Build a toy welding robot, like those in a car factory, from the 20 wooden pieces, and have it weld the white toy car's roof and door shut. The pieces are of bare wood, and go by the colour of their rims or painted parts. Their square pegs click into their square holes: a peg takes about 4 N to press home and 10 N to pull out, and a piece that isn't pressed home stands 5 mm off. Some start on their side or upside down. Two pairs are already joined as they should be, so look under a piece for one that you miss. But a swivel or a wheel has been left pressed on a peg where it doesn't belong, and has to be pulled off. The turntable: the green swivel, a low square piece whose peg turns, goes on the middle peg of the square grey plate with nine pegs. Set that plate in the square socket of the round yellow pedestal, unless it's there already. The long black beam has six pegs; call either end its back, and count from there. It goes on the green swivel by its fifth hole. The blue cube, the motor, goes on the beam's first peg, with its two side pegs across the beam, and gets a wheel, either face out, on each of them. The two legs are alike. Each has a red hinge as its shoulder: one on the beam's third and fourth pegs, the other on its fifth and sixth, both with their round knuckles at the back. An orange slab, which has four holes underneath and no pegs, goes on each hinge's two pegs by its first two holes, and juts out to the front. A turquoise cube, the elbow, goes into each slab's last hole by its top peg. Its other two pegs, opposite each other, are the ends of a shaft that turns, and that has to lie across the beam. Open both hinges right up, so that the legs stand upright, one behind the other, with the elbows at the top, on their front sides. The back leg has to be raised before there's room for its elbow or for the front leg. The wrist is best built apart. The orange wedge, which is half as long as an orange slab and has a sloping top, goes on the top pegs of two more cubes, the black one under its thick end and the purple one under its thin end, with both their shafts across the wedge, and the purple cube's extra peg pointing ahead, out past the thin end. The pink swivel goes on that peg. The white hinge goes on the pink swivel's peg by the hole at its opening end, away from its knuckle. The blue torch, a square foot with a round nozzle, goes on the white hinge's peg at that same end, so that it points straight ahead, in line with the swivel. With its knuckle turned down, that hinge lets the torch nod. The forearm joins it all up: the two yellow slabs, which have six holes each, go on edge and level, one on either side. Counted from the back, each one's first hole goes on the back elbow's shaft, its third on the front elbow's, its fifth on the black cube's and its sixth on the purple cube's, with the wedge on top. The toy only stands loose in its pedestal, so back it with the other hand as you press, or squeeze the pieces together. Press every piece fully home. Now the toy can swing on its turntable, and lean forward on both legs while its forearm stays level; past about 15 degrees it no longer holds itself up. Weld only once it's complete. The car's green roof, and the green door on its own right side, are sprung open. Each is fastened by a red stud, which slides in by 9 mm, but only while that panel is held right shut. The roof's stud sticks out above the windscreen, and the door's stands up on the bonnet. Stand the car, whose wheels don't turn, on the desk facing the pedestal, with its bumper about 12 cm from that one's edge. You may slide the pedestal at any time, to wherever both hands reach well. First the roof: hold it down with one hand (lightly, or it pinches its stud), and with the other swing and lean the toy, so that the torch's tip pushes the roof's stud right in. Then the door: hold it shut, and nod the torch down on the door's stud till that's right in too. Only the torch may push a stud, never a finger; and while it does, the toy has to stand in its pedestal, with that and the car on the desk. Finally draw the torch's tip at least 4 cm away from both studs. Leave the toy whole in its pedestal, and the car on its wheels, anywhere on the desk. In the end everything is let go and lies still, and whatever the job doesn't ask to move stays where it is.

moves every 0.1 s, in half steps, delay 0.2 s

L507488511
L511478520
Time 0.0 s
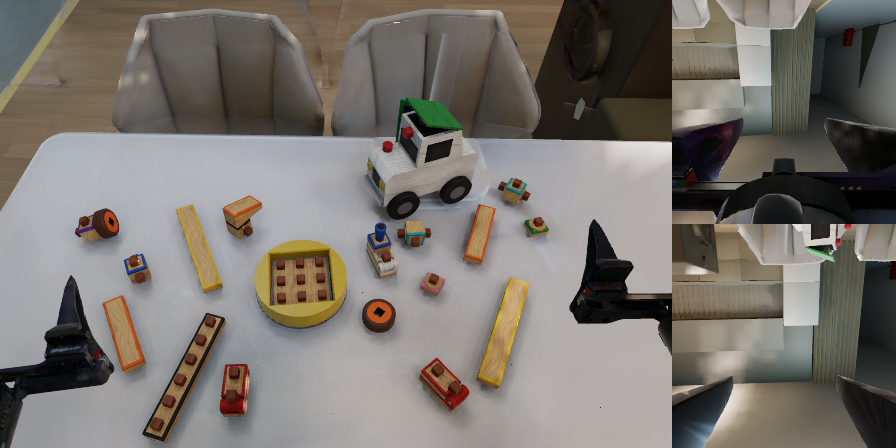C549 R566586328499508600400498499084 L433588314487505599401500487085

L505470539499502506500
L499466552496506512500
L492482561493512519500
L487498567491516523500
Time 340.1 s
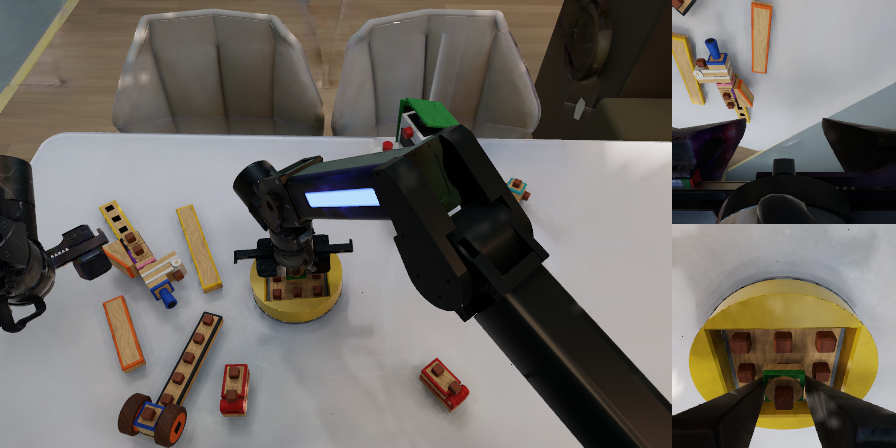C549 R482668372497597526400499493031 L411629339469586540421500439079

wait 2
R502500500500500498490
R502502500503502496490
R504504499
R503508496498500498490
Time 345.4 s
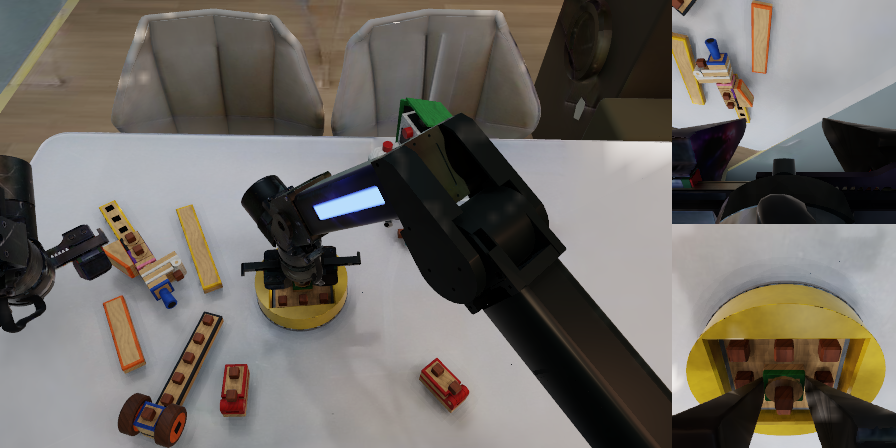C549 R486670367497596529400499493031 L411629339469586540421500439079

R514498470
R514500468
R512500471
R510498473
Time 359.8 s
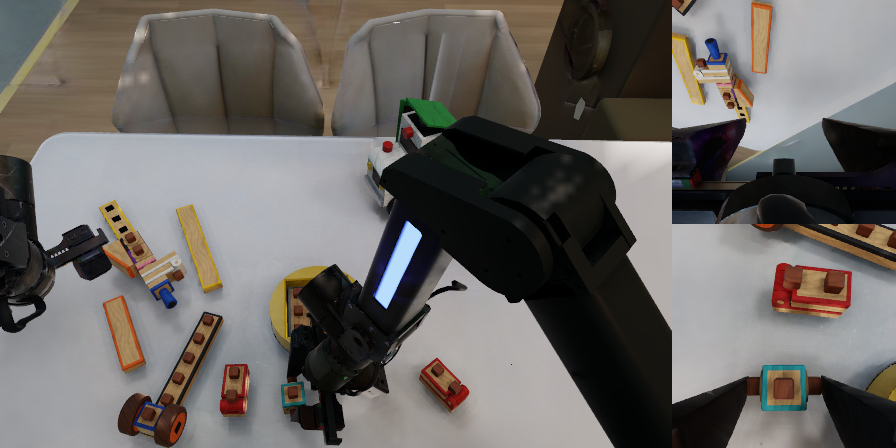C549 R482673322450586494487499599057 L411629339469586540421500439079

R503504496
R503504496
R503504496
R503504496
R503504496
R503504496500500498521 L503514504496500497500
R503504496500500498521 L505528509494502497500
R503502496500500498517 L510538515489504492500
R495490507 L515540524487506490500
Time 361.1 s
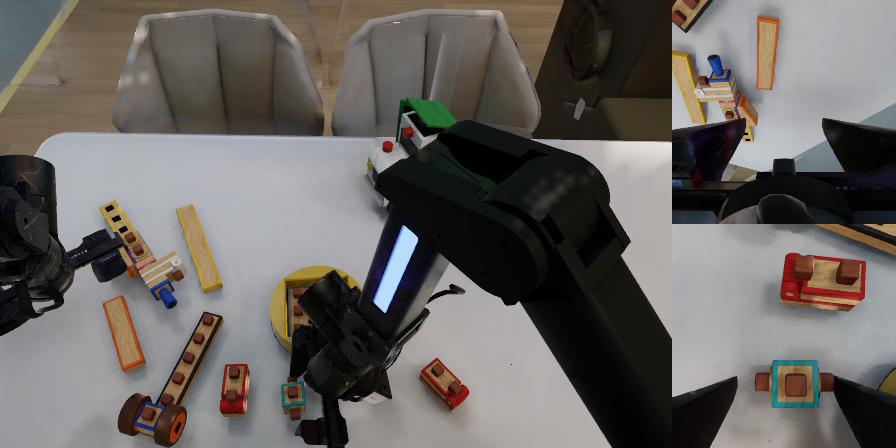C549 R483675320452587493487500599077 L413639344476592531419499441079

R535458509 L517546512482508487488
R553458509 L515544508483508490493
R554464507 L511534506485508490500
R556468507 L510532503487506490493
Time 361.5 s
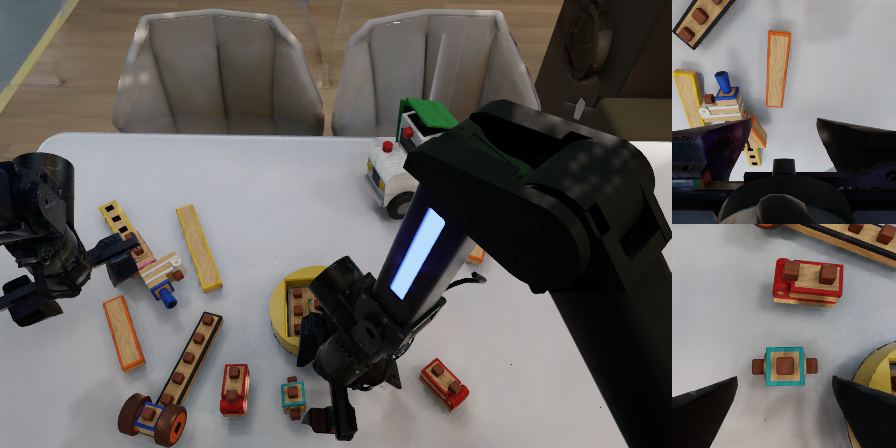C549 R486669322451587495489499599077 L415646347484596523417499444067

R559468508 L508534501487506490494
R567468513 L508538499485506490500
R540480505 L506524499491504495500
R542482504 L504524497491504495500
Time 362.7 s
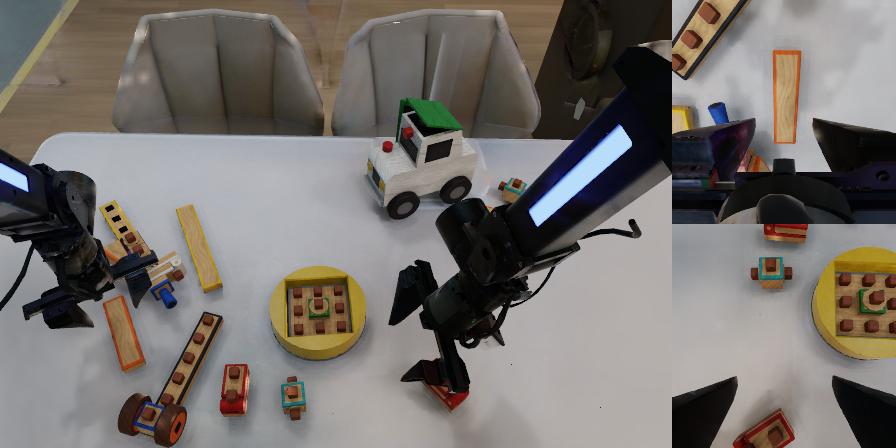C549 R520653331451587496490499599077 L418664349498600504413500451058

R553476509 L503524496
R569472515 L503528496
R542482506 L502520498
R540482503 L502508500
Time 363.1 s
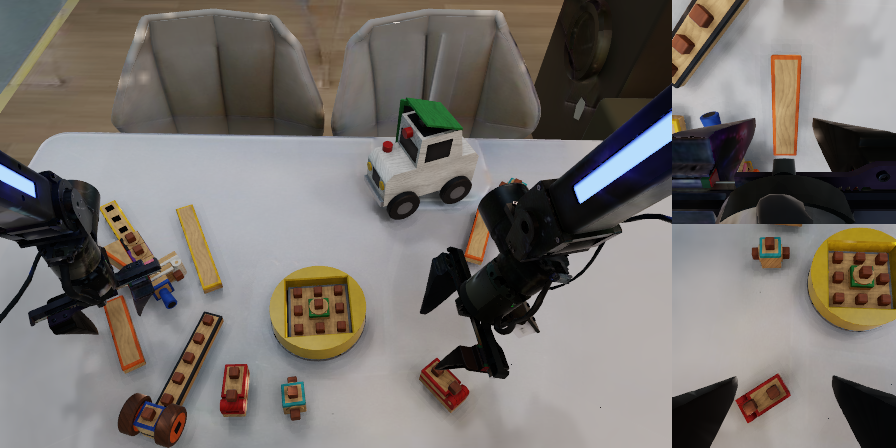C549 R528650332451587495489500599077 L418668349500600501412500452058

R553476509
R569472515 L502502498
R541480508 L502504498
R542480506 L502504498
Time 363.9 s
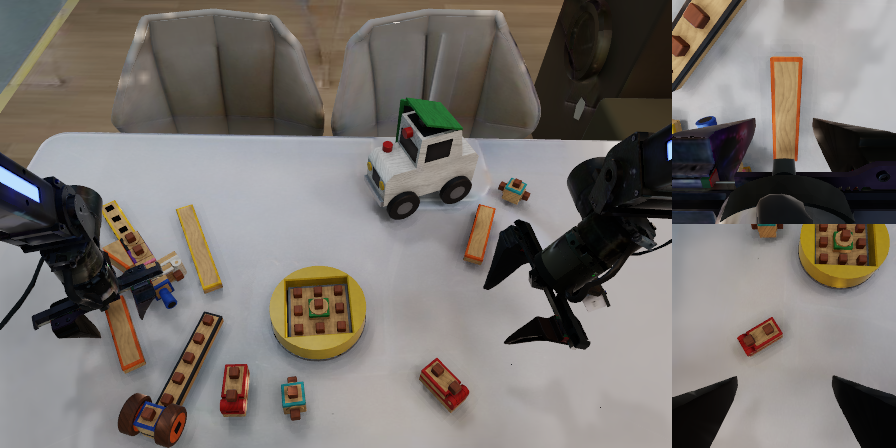C549 R551642338451587495489500599077 L418670349500600501412501452058

R540486503
R544484506
R534486503
R528490502
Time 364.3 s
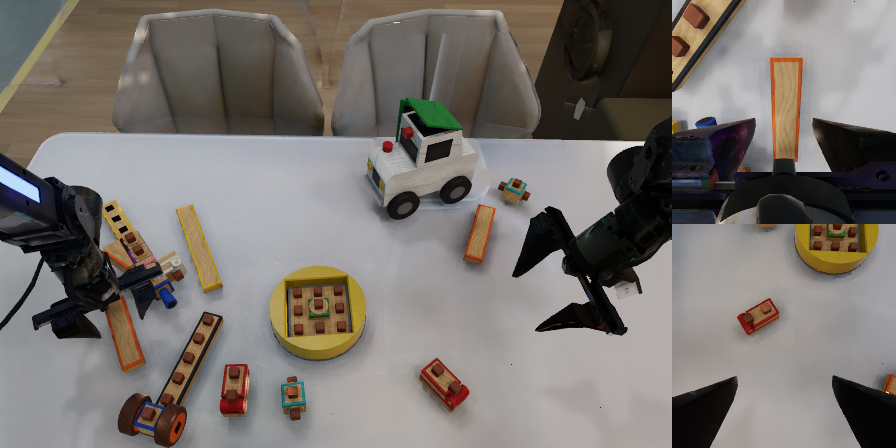C549 R559639340451587495489499599077 L418670349500600501412501452058

R518494500
R514496500
R514496500
R516494500
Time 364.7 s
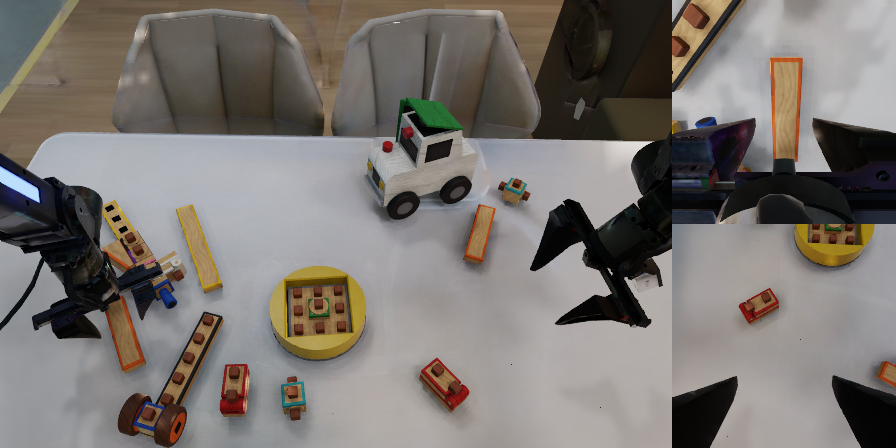C549 R564637341450587495488499599077 L418670349500600501412501452058

R514494502
R514494502
R512496500
R508498499
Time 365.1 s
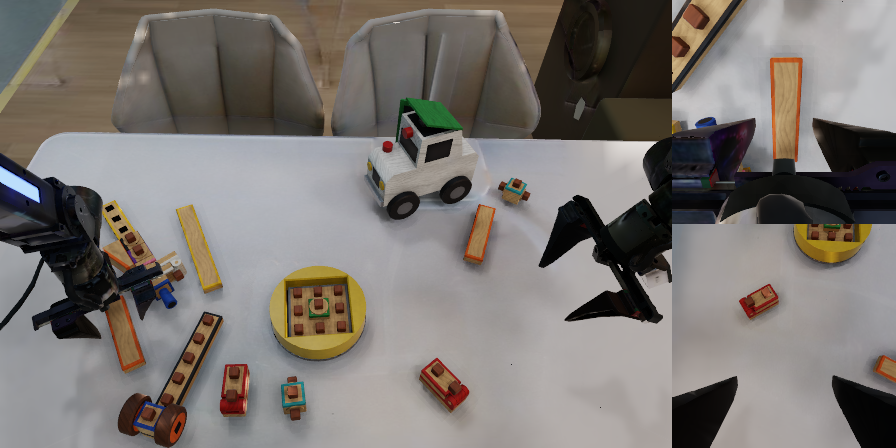C549 R567636342450587495488499599077 L418670348500600500412501452058

hold
hold
hold
L500508500
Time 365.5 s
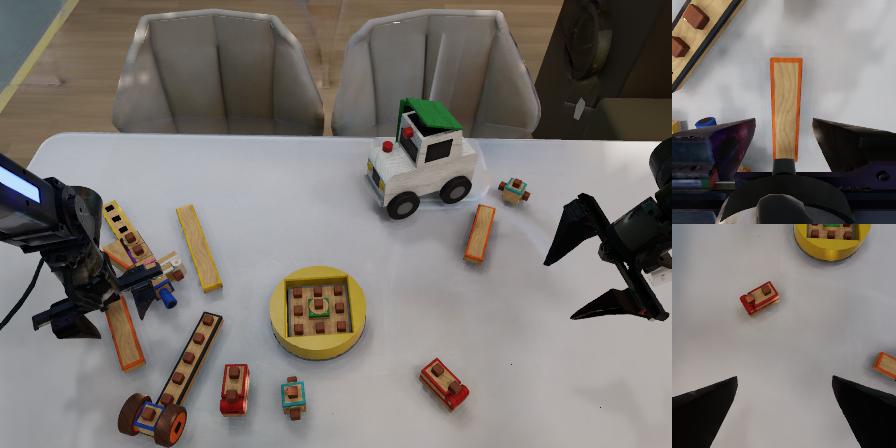C549 R568635342450587495488499599077 L418670348500600500412501452058

L500514500
L498516502
L497516504
L497514504
L499514504
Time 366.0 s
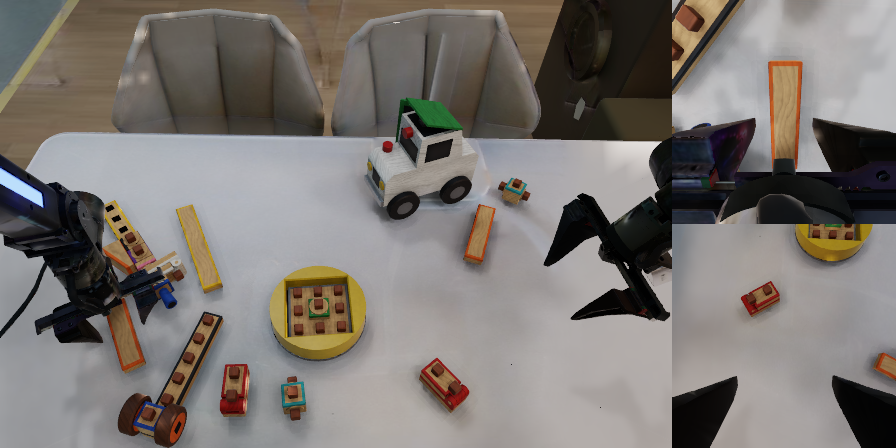C549 R568635342450587494487500599077 L418672348501600499412500452058

L499512504
L499508504502502502460
L499502504502502502460
L499500504502500500460
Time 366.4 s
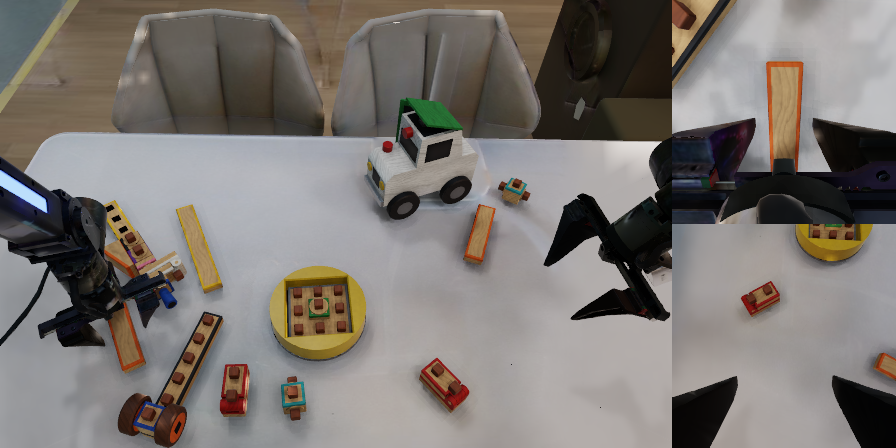C549 R568635342450587494487500599077 L418675348501600500412500452052

L498500502502500500469
L500500502502500500469
L500500502502500500469
hold
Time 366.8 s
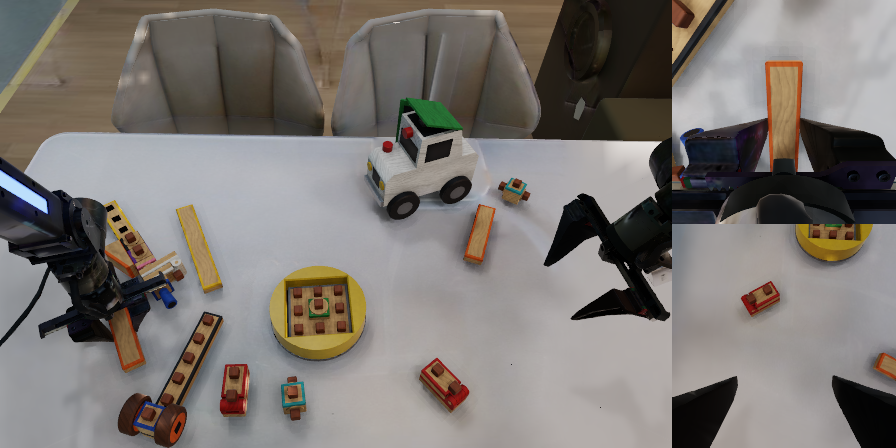C549 R568635342450587494487500599077 L418675348501600500412501453031

hold
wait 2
L500484500
L500468500
L508436497500506500490
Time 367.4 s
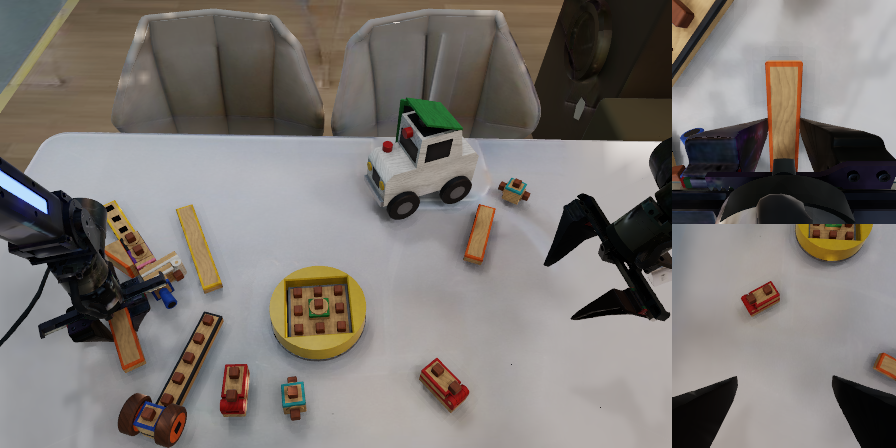C549 R568635342450587494487500599077 L418675348500600501412501453031

L519414492500514500490
L543412484498522500490
L566420477498526500490
L575444470496524499490
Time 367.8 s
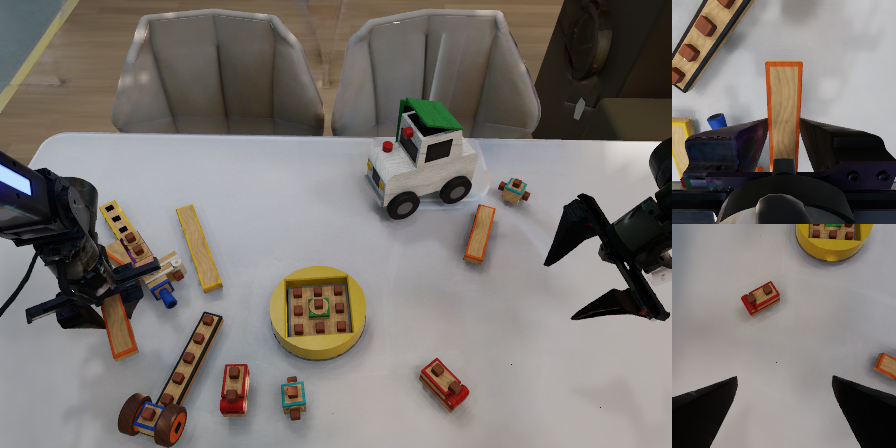C549 R568635342450587494487500599077 L419663348500600502410501457031

L572462473498520500490
L566474475498518500490
L566480477498518502490
L568486477500516502490
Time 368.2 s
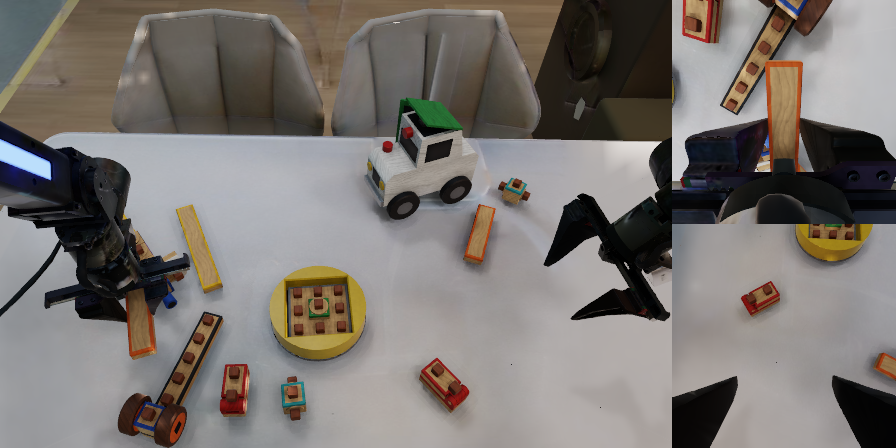C549 R568635342450587494487500599077 L431654343501600501405501470031

L568490475500516502490
L567498479502516500490
L567504481502516502490
L565508480502516502490
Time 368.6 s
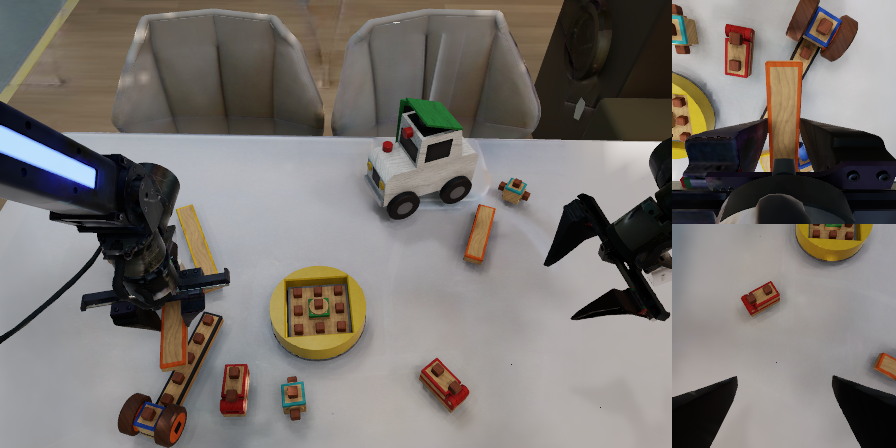C549 R568635342450587494487500599077 L446651337501600500401501484031

L557516483502514502490
L544522490502510500490
L535524493502508502490
L527518494500506502490
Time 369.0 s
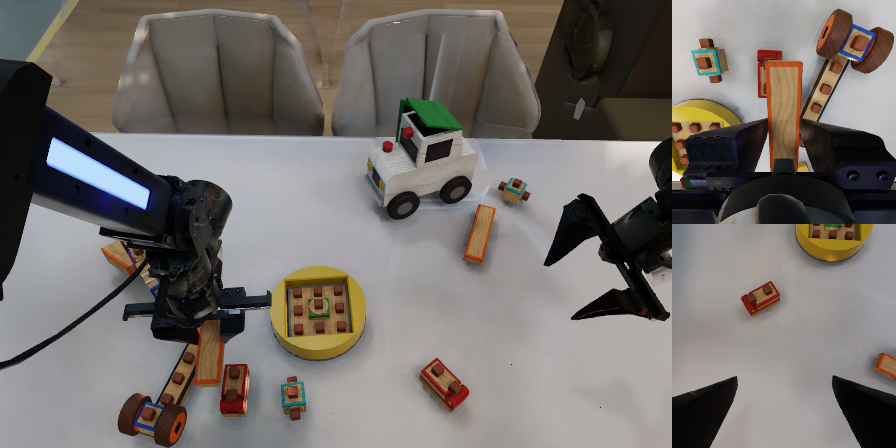C549 R568635342450587494487500599077 L459654333501600500400501495031

L515518496
L504520501
L502520502
L502516502
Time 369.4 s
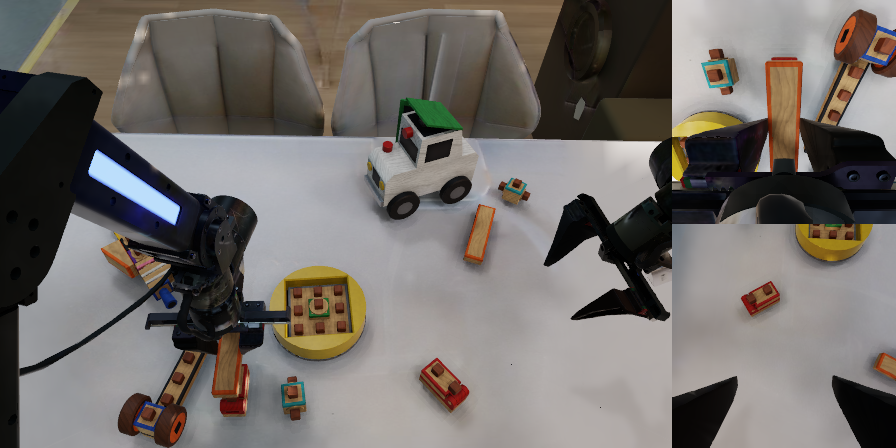C549 R568635342450587494487500599077 L463658332501600500400501499031

L502514502
L500514502
L500514502
L500510502
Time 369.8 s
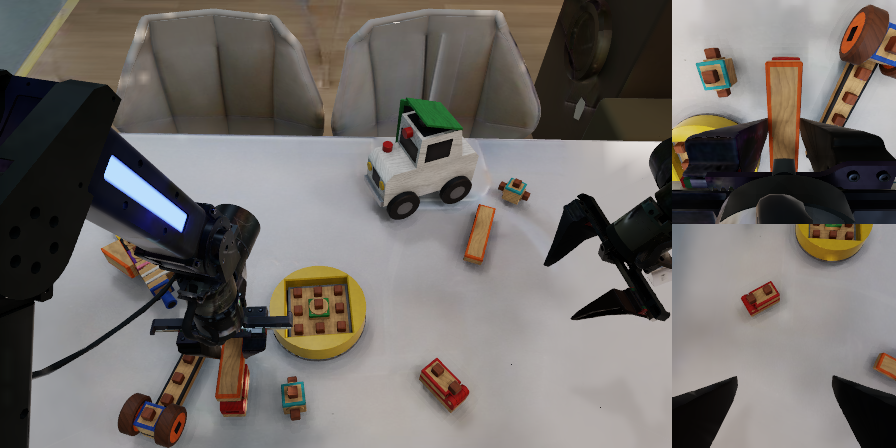C549 R568635342450587494487500599077 L463662332501600500400501499031

L500506502
hold
hold
hold
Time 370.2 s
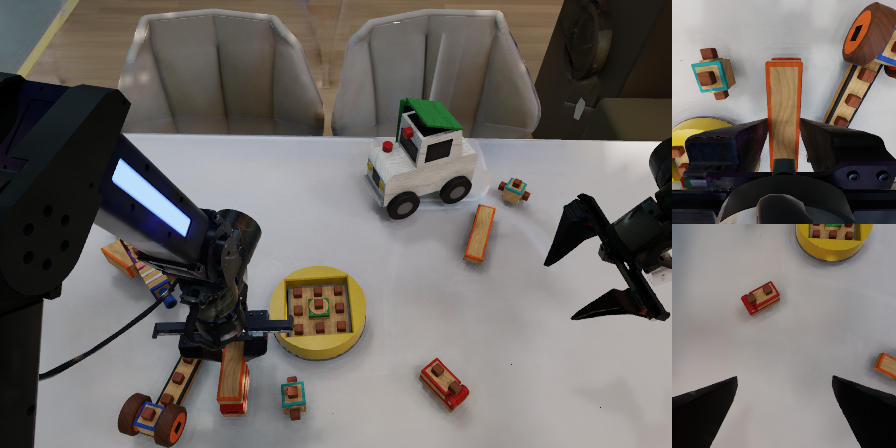C549 R568635342450587494487500599077 L464664332501600500400501499031

hold
hold
hold
hold
L498502500502502500490
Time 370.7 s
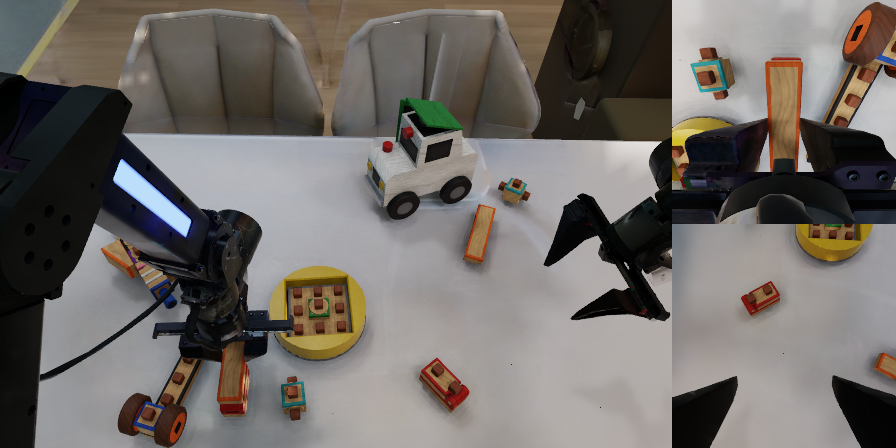C549 R568635342450587494487500599077 L463664332500600500400500498031

L496504499
L496504499
hold
hold
hold
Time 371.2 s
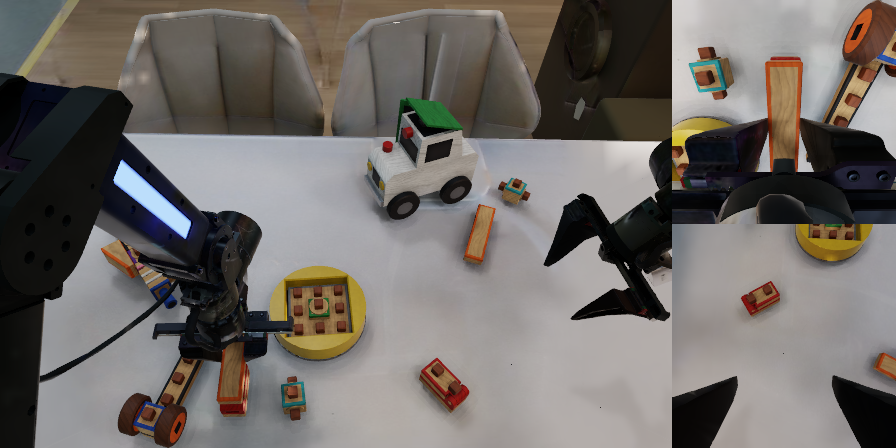C549 R568635342450587494487500599077 L463664332500600501400500499031

hold
hold
hold
hold
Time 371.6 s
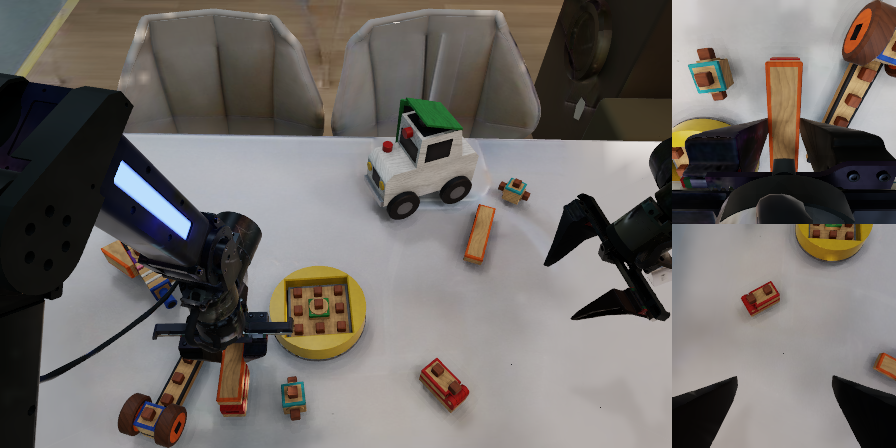C549 R568635342450587494487500599077 L463664332500600501400500499031

L498502498
hold
hold
hold
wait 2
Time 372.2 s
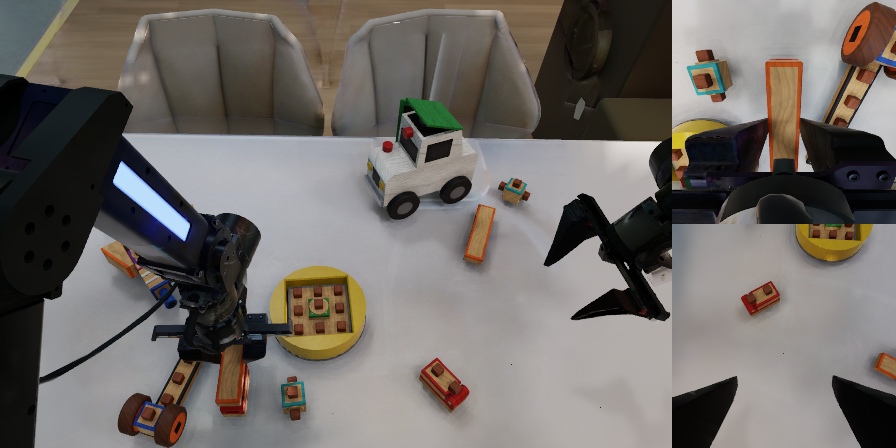C549 R568635342450587494487500599077 L463664332500600501400500499031

hold
L502502502496500499490
L501502504
L502502502
L502502502
hold
L501502504
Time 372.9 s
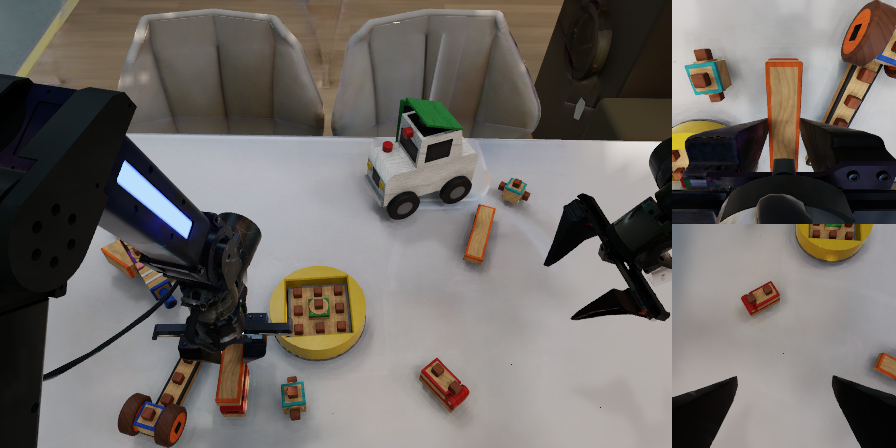C549 R568635342450587494487500599077 L463665332500600500400500499031

L501506504
L502510502
L504506503
L504502503
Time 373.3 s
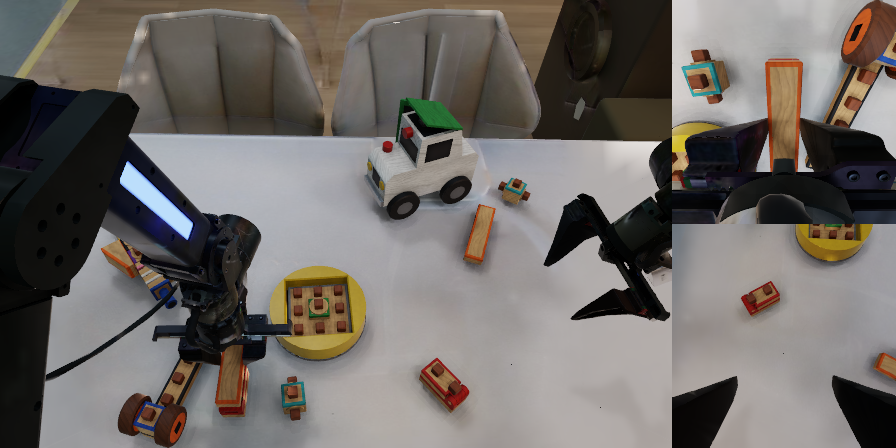C549 R568635342450587494487500599077 L463666332500600499400500499031

L504502503
L504502503
L502502502
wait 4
L502506502
L500512502
L500516502
L500516500
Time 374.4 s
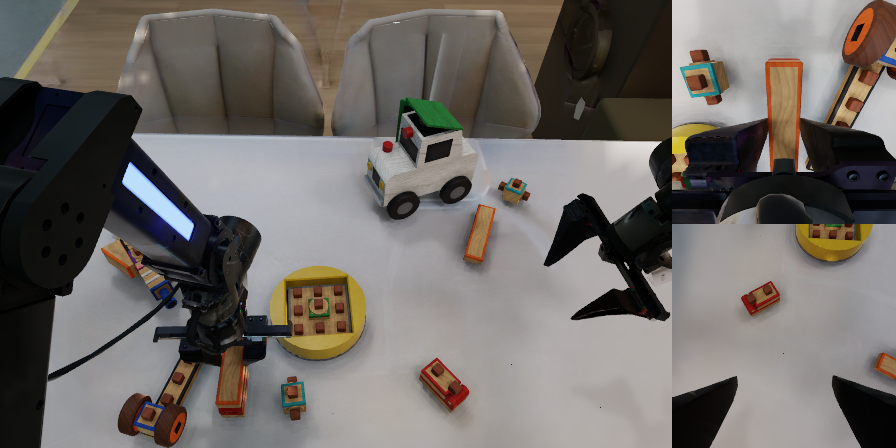C549 R568635342450587494487500599077 L463667332500600499400500499031

L500514502498500502490
L500514502494500501490
L500512502
L500512502
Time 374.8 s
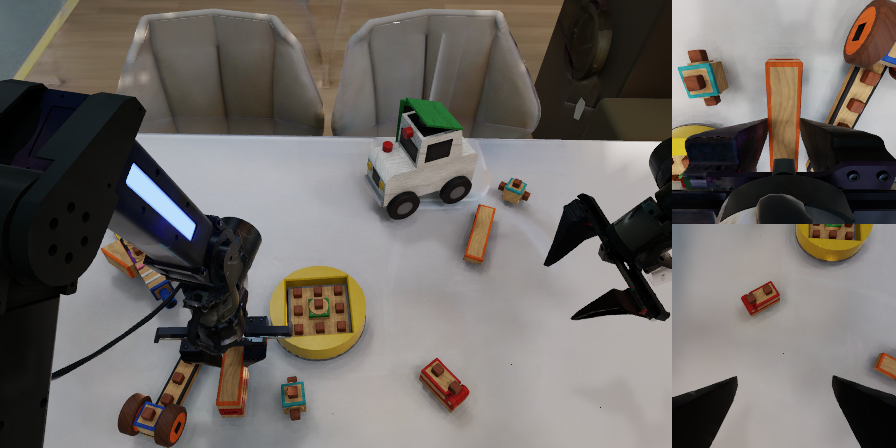C549 R568635342450587494487500599077 L463668332500600497400500499031

L500510500508500501490
L500508502518500500490
L500510502514500500490
L499510504508500501490
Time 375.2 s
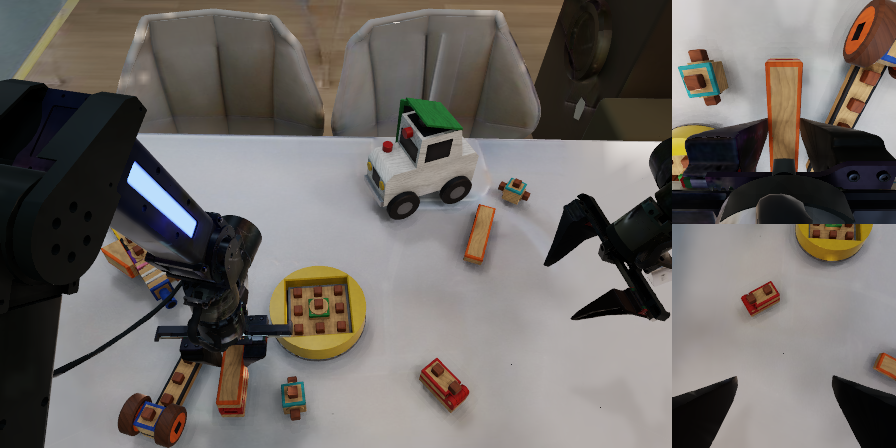C549 R568635342450587494487500599077 L463668332500600498400500499031

L500510502500500502490
L500512502496500501490
L500512502
L500512502
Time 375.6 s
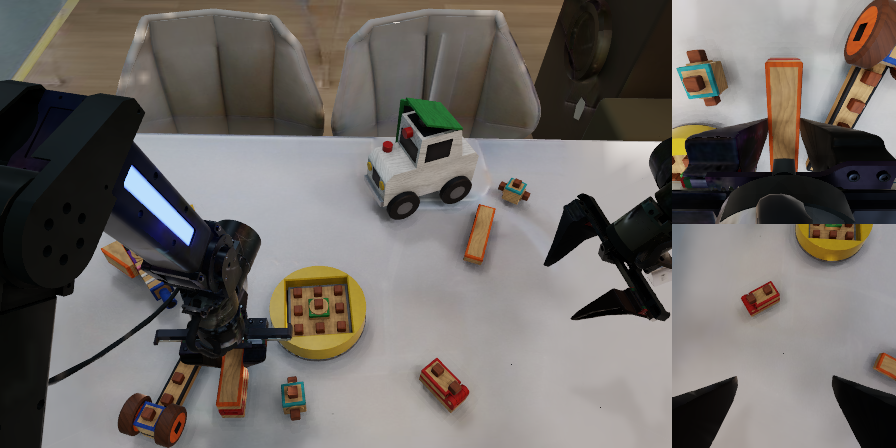C549 R568635342450587494487500599077 L463668332500600500400500499031

L500504502
L502496502
L502486502
L500474500
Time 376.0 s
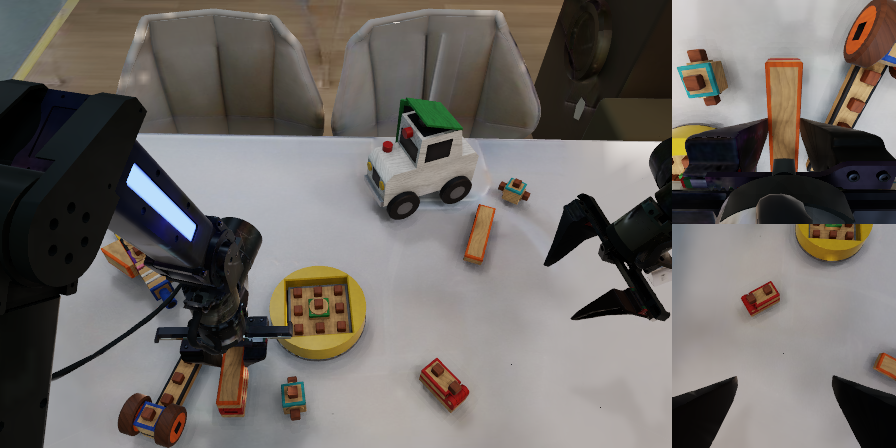C549 R568635342450587494487500599077 L463668332500600498400500499031

L500476498
L499486496
L497494492
L499496492
L499496492
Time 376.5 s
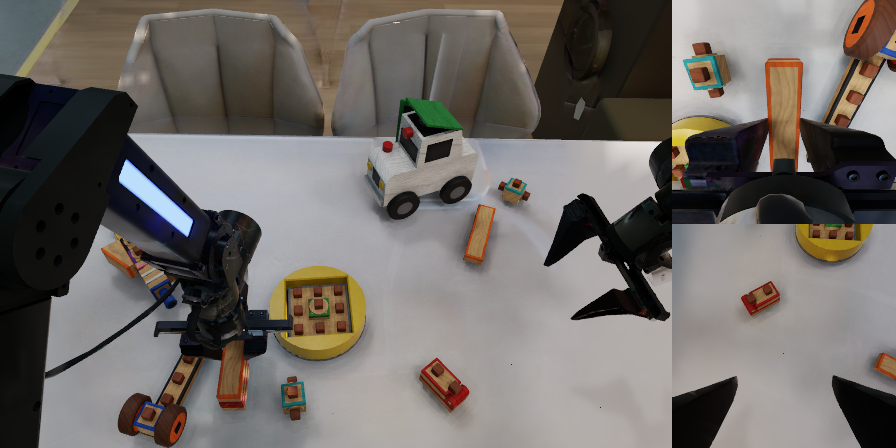C549 R568635342450587494487500599077 L463665333500600501400500499031

L499494492
L499496494
L498496498
hold
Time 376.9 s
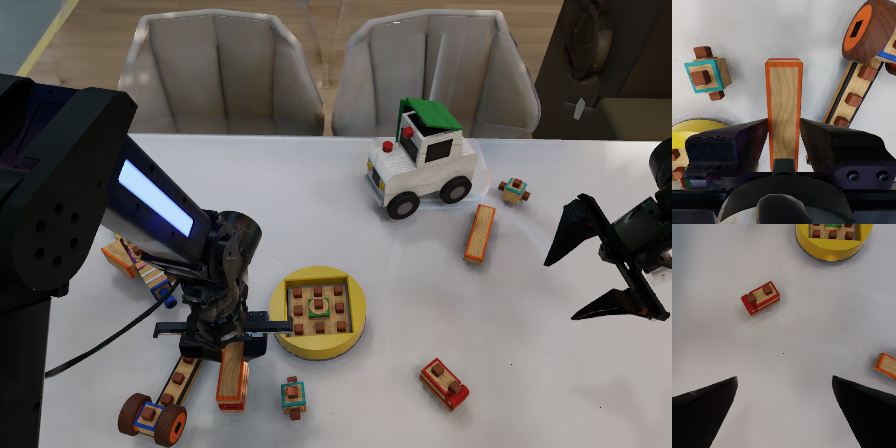C549 R568635342450587494487500599077 L463665332500600499400500500031

hold
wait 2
L500492498500502498490
L500482498
L502482498498514500490
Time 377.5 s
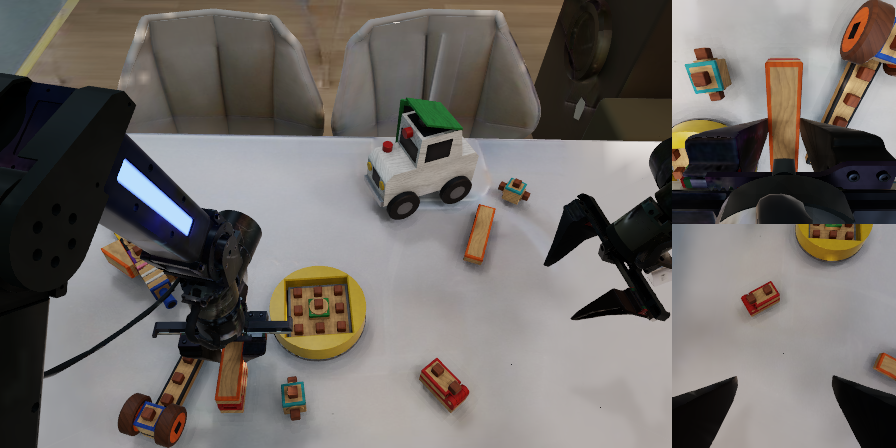C549 R568635342450587494487500599077 L463664332500600499400500500031

L503486496498526500490
L505488495498536500490
L509484495500542498490
L510488489500544500490
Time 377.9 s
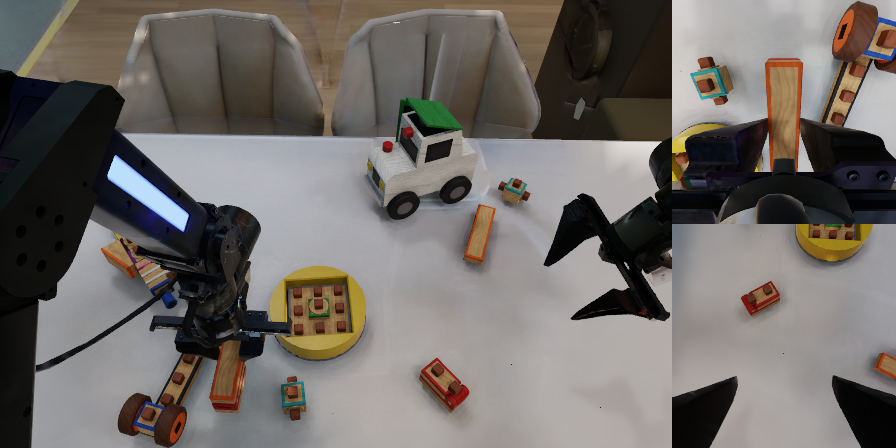C549 R568635342450587494487500599077 L463661331499600499400500509031

L510488487500544500490
L510490489500544500490
L508490489500544500490
L508492487500544500490
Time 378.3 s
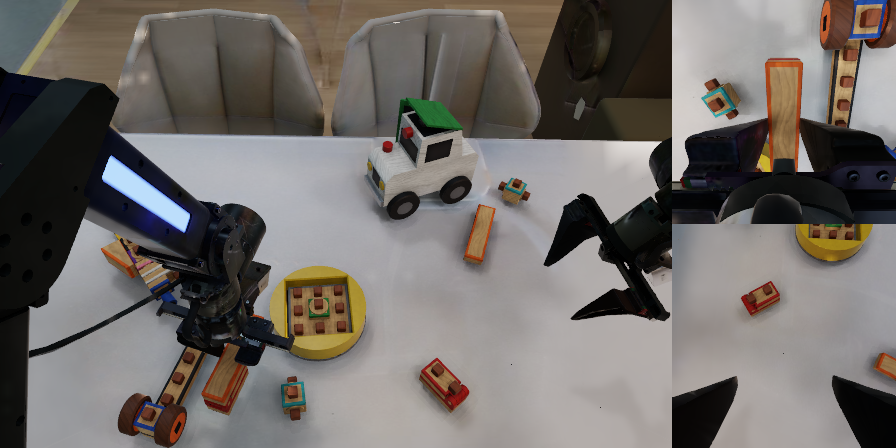C549 R568635342450587494487500599077 L464659330499600499405500532031

L510494487500544498490
L512494487500544498490
L513494490500544498490
L513494490500546498490
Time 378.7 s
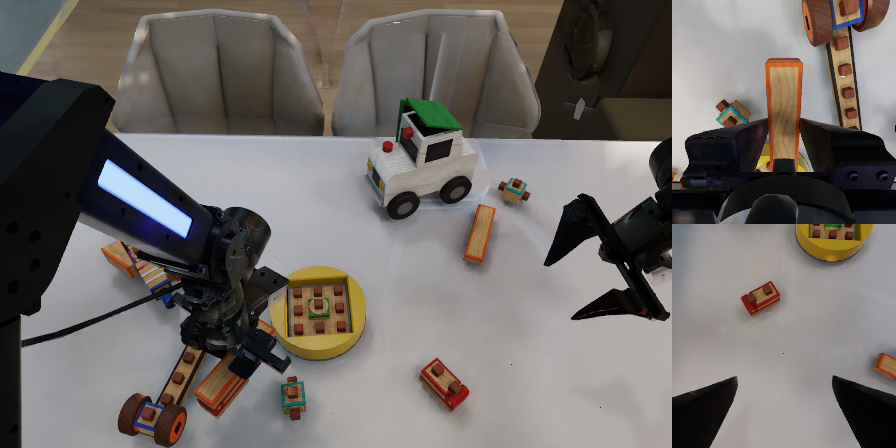C549 R568635342450587494487500599077 L465657327499600499419500558031

L512496487500544500490
L512498487500544500490
L514500488500544498490
L513500490500544498490
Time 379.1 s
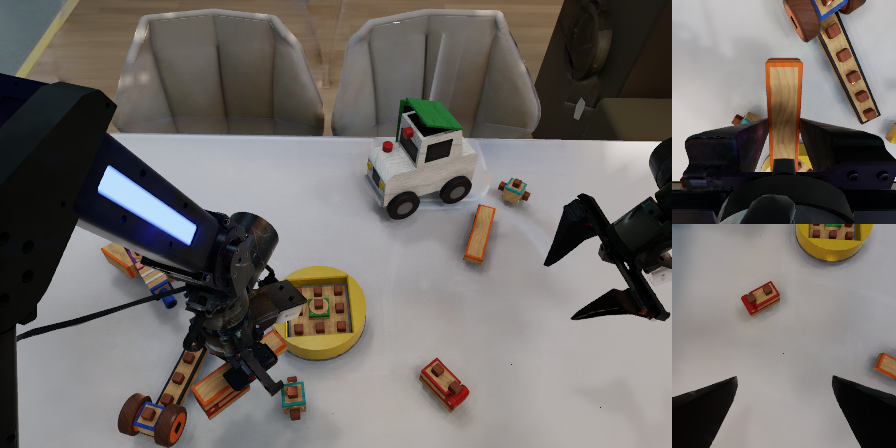C549 R568635342450587494487500599077 L466656324498600499435500576031

L513500490500544498490
L513504490500544498490
L514508488500544498490
L511510491500540498490
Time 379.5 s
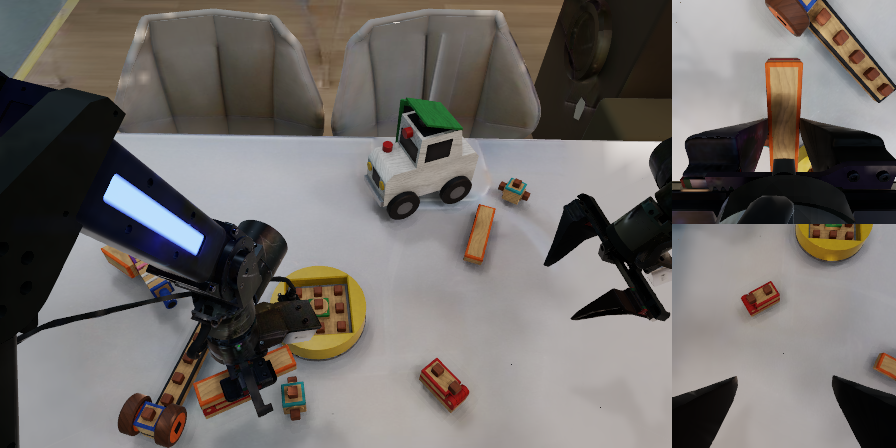C549 R568635342450587494487500599077 L468656321498600499460500592031

L509510495500538498490
L506516499500524498490
L506522497498514498490
L504522499498508498490
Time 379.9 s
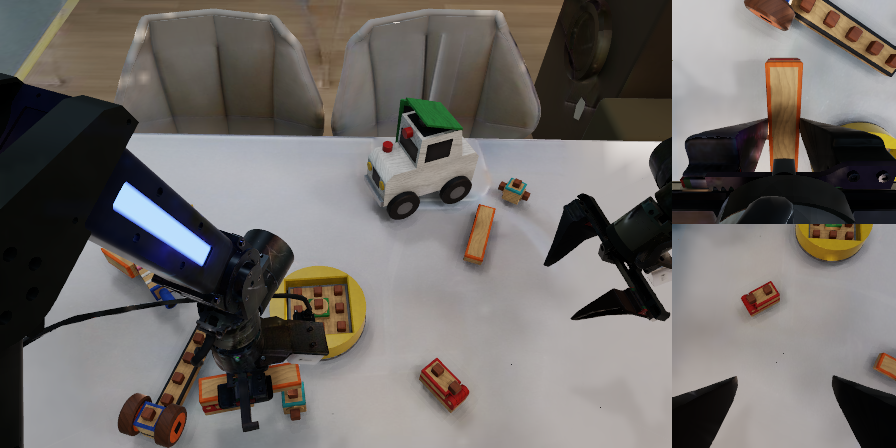C549 R568635342450587494487500599077 L469658320498600500481500598031

L504512499
L506510501
L504514499
L504518499
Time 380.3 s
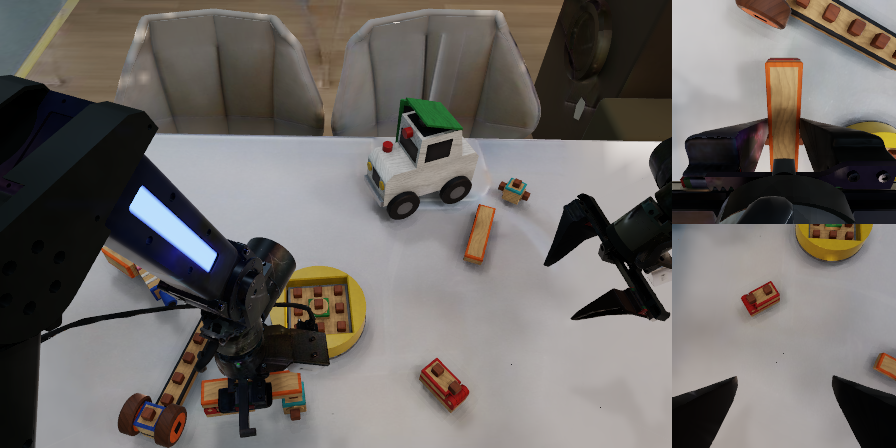C549 R568635342450587494487500599077 L469661320498600499487500599031

L504516501
L504510499
L504504501
L504502501
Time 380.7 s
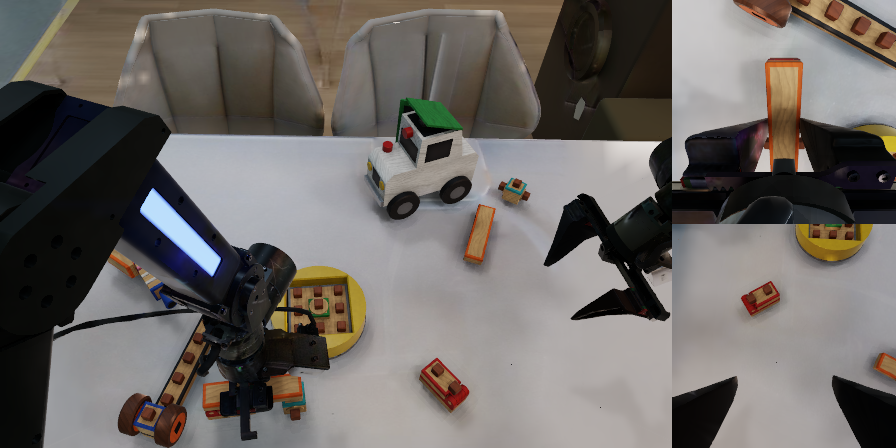C549 R568635342450587494487500599077 L469663320498600499487501599031

L504502499
L504504499
L504504499
L504502499
L504500501
hold
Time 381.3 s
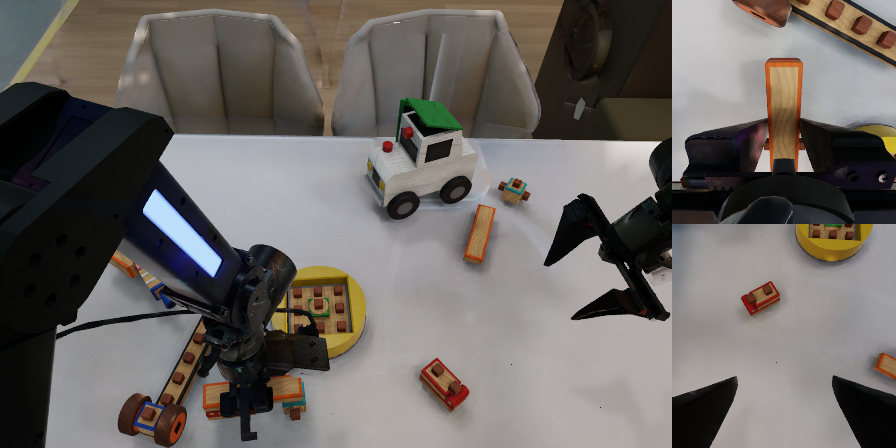C549 R568635342450587494487500599077 L469664320498600499487501599031

hold
hold
hold
L502502500503498496490
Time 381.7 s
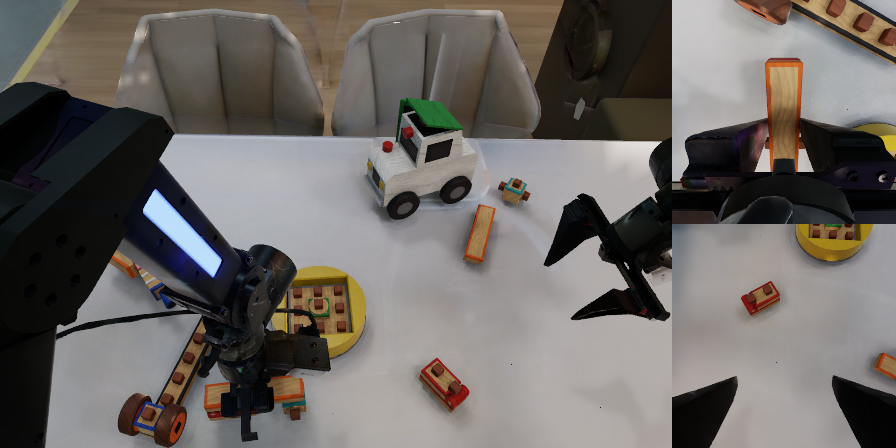C549 R568635342450587494487500599077 L470664319499600499488501599031

L502506500503498494490
L502504498
hold
hold
hold
